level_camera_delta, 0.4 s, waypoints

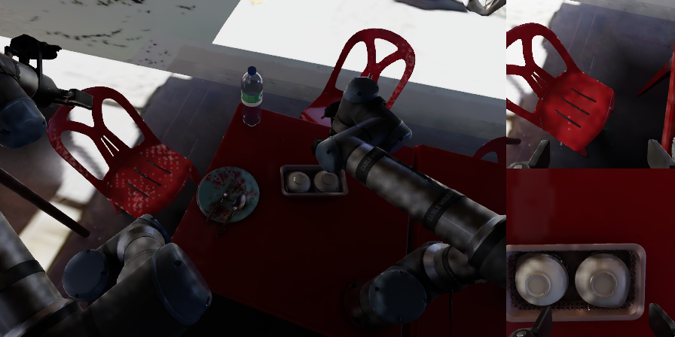R 266 806 529, 0 100 0, 100 0 2, 87. L -454 552 522, 2 88 48, 100 0 -4, 87. Camera 974, 1 85 52, 100 -1 0

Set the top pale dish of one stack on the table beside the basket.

R513586488500500500500
